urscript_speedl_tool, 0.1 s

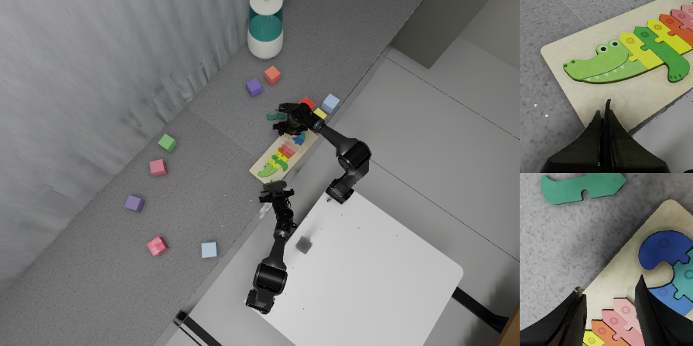R 114 1313 558, -17 98 13, 99 17 2, 41. L 52 1348 327, -23 63 74, 97 5 25, 0. Camera 1365, 0 96 27, 100 0 0

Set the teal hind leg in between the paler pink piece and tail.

speedl(in_tool([0.045, -0.032, 0.010, 0.03, -0.03, 0.72]), a=5) # right
rq_move(146) # right
speedl(in_tool([0.000, 0.000, 0.000, 0.00, 0.00, 0.00]), a=5) # left
rq_move(255) # left
